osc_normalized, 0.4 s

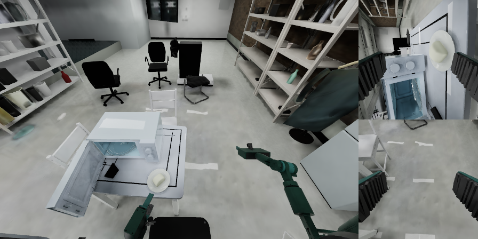R 565 -462 115, 76 0 -66, 0 -100 -1, 80. L 221 147 151, 90 -27 -34, -32 10 -94, 80. Base. Camera 60 -5 877, 73 1 -69, 1 -100 -1

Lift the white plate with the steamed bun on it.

[0.000, 0.000, 0.000, 0.000, 0.000, 0.000, -1.00, 0.000, 0.000, 0.000, 0.000, 0.000, 0.000, -1.00, 0.100, -0.071, 0.005]
